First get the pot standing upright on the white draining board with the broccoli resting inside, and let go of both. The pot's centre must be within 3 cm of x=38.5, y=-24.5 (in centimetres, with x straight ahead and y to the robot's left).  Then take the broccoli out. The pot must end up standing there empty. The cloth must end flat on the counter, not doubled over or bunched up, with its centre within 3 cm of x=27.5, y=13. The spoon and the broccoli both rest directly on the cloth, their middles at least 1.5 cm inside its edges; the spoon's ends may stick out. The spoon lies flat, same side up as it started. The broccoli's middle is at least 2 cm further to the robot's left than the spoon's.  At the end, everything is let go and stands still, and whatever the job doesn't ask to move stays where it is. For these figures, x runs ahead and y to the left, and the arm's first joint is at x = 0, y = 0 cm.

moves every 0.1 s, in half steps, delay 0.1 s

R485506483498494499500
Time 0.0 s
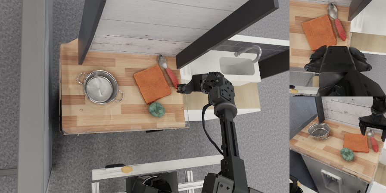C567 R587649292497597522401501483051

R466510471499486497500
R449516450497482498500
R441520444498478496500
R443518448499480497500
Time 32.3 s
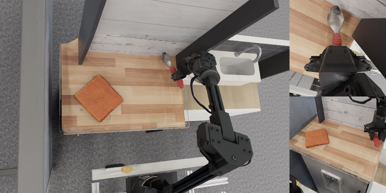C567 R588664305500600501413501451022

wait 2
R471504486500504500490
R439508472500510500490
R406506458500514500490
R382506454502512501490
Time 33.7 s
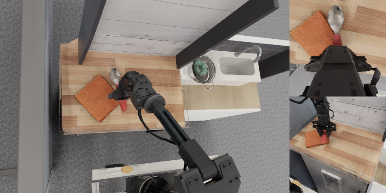C567 R539665284501600500404501474022

R470538483
R488540490
R497528493
R499516494
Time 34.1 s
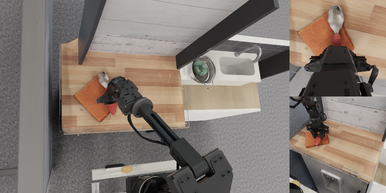C567 R533669282500600502404501472022

R498508496
R498508496
R498508496
R498506496
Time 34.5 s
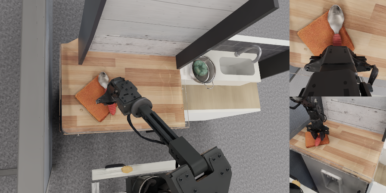C567 R533670282500600502404501473022

R499504497
hold
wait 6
R498490503500500500514
R495478508502500501508
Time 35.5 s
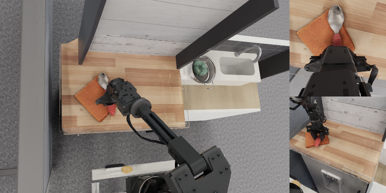C567 R533670282500600502404501473023

R496460507502500501506
R499448502
R518436509503500502500
R539436514506498502500
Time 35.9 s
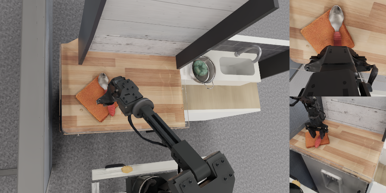C567 R533665281501600500404501473030

R577456517508498503500
R607474522507502504500
R628478531508504503500
R632478536511504502500
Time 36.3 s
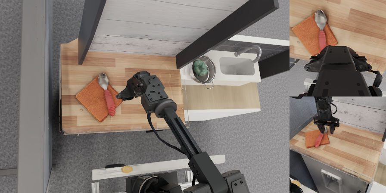C567 R550657286499600506405501469030

R634484533508504503500
R635492524503504502500
R634490525505506503500
R634490525505506503500
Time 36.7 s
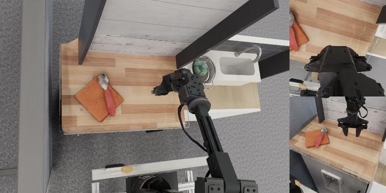C567 R572655291497599511405501468030

R632492532505504503500
R631494538505502503500
R620500550505502503500
R613504562505502503500
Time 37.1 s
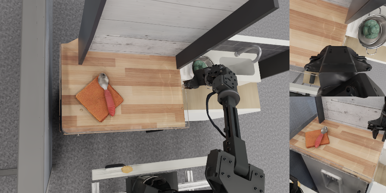C567 R596653299496599516405501468030

R587512564
R567516565497502501500
R536514555
R515512546
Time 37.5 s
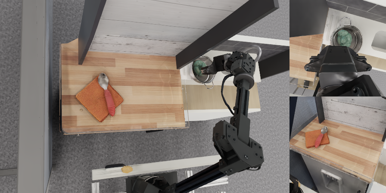C567 R611655312495598518405501469030

R505506522
R503502507
hold
R500496500
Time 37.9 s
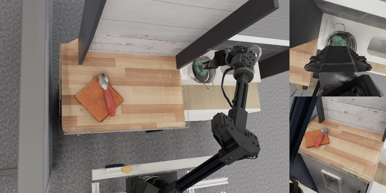C567 R613656316495598518405501469030

R500496500
R499496497
hold
hold
R500518500500498500514
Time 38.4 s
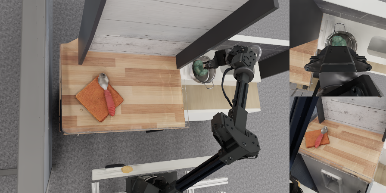C567 R613656316495598517405500469030

R496538502498498499514
R495542504500498500509
R494538506
R494528506
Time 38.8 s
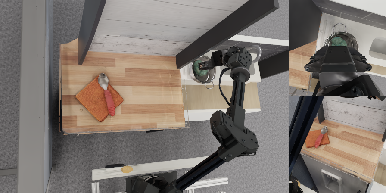C567 R613661317495598517405500469044

R498520503
R499510502
R499506502
R500504500
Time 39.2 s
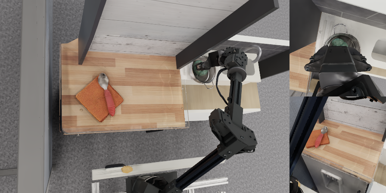C567 R613663317495598517405500469044

R500504500
hold
hold
hold
hold
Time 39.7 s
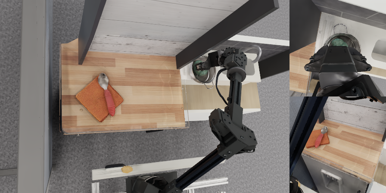C567 R613664317495598517405501469044

hold
hold
R500500500502500501460
R502500501502500501460
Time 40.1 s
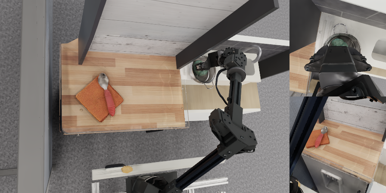C567 R613664317495598517405501469037

R500500500499498502470
R498500499499498502483
R501500498500500500483
R500500500500500500483
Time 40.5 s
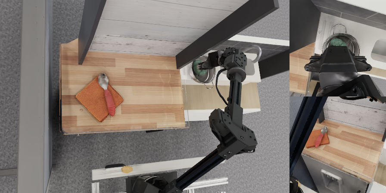C567 R613664317496598518405501469018

R502472501
R506444502501502498490
R506426502
R505414503
R505438503505502496490
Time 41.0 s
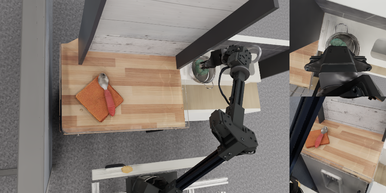C567 R612655317493599515406498467018

R504470501
R504488498
R504492501
R504492501
R504492498
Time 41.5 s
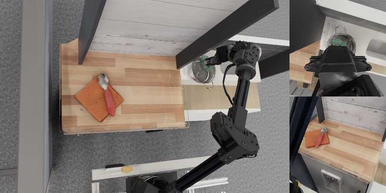C567 R612652317494598517405500467018

R503492499
R503494499
R500496500
R500496500
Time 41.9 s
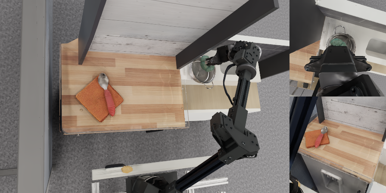C567 R612652317494598517405500468018

hold
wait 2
R480504472499498502490
R462508444499494502490
R434504421502492501490
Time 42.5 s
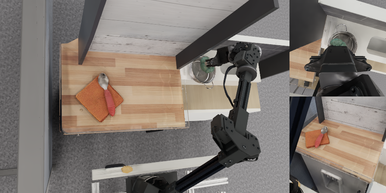C567 R611651314494598517405500469018

R413500414503490499490
R388498427501488498490
R376500445501490498490
R368502464503490499490
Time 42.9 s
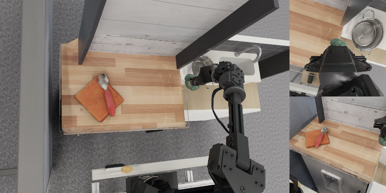C567 R594652299494599516406500465018

R365504469503488499490
R362504474503486499490
R360506473502486501490
R360506473502486501490
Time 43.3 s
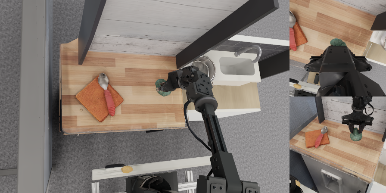C567 R568652293493599516408500461018

R359508470503484499490
R356506475504484501490
R355506477503484502490
R365510476502486501490
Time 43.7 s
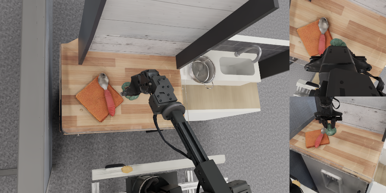C567 R539653287492598516410500456018

R376516474502490501490
R412536478500492500490
R444552480498494499490
R475552486
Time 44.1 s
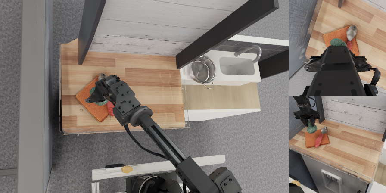C567 R522656283491598516411500453018

R491546492
R498530496
R501516496
R499508497
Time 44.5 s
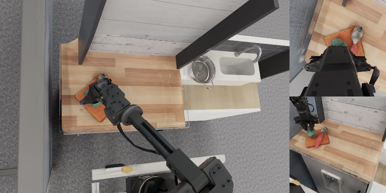C567 R520662283492598516412500453018

R499508497
R499508497
R499508497
R498504499
R498504499
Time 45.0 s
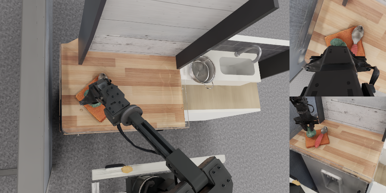C567 R520662283491598516412500453018

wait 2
R498490503500500500523
R497478505502500501523
R497462505501498503519
R498452499
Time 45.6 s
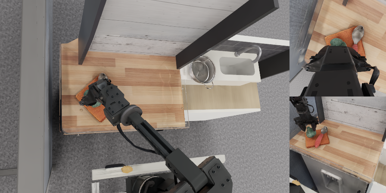C567 R520662283492598515412500453038

R505430503
R517418507
R521426509
R521440509
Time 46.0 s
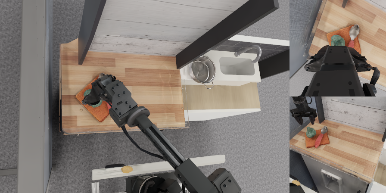C567 R521651282492599515412500452040

R514464504
R505480503
R502490501
R502492501
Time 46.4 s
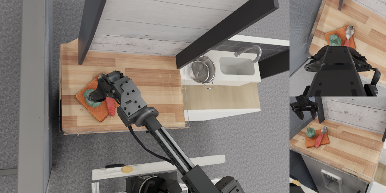C567 R523646283492598516412501452040

R502492501
R502494501
R500496500
hold
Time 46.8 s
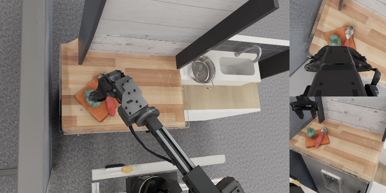C567 R523646283492598515412500452040

hold
hold
hold
hold
